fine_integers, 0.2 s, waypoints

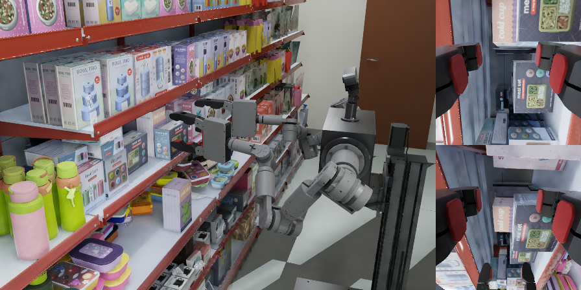R 790 -263 165, 100 9 -1, -1 1 -100, 106. L 809 -15 169, 95 -32 1, 2 3 -100, 106. Base. Camera 61 1697 774, 29 -89 -34, -95 -31 0
79022,-26301,16471,-12512,11499,-11278,10600,80864,-1507,16883,-10023,14477,-14225,10600,0,0,0

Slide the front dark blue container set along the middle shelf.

80756,-26795,16971,-12547,11302,-11188,10600,83397,-1218,16883,-10206,14227,-13983,10600,0,1,-1
